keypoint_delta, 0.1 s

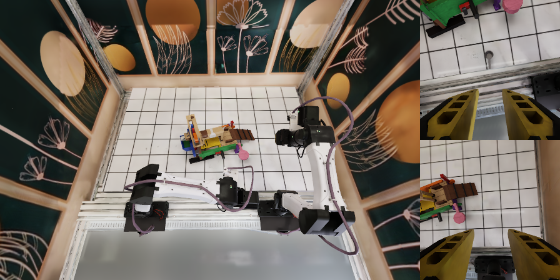R 313 714 420, -2 89 46, 100 5 -5, 52. L 64 817 230, 8 91 41, 99 -1 -16, 34. Camera 951, -1 86 51, 100 1 0

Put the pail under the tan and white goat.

R503501508508499508517493503 L515570517504489520512492518
